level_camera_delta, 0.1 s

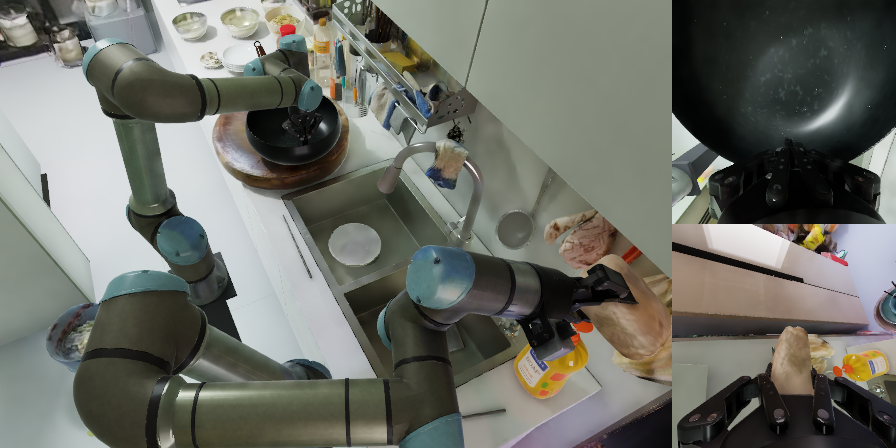R 393 596 318, 91 41 8, -41 91 -4, 54. L -97 983 1100, 8 98 -20, 92 0 40, 0. Camera 1334, 0 79 62, 100 0 0

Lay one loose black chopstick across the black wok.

R500500500500500500466 L505499488500500500499
